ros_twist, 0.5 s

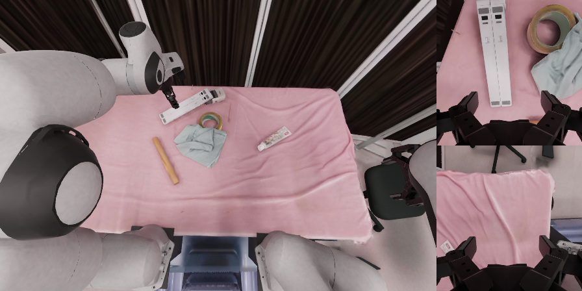R 226 -480 318, 2 -1 -100, -100 -1 -2, 85. L 556 199 177, 7 -9 -99, -88 -47 -2, 85. Camera 91 -7 858, 36 1 -93, 5 -100 0

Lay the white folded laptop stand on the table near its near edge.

right_twist: {linear: {x: -0.025, y: -0.032, z: 0.003}, angular: {x: 0.00, y: 0.00, z: 0.00}}
right_gripper: {position: 0.085}
left_twist: {linear: {x: 0.039, y: -0.013, z: -0.056}, angular: {x: -0.01, y: 0.00, z: 0.05}}
left_gripper: {position: 0.085}
